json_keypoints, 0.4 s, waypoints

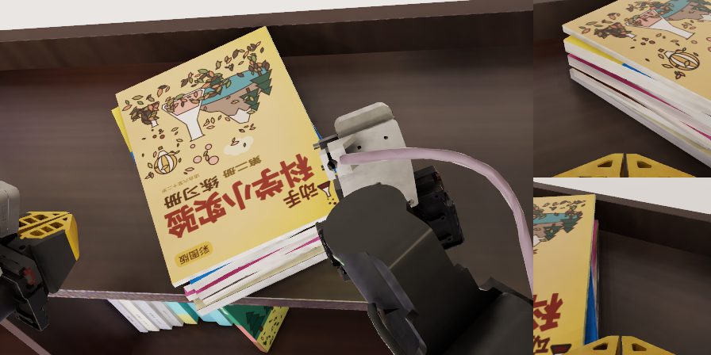R 398 172 488, 86 41 -29, 42 -91 -2, 0. L 353 455 468, 88 -36 -32, -37 -93 5, 0. Camera 3 -4 1115, 50 33 -80, 17 -94 -29
{"right": {"points": [294.8, 122.7, 523.1, 394.1, 181.2, 488.2, 402.6, 163.1, 487.8]}, "left": {"points": [248.2, 498.8, 506.6, 349.6, 446.0, 468.9, 357.0, 464.6, 468.0]}}

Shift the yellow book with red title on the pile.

{"right": {"points": [322.3, 150.5, 511.5, 421.8, 208.6, 476.5, 430.0, 190.4, 475.6]}, "left": {"points": [303.6, 500.7, 484.6, 400.6, 445.2, 439.7, 408.0, 463.6, 437.3]}}
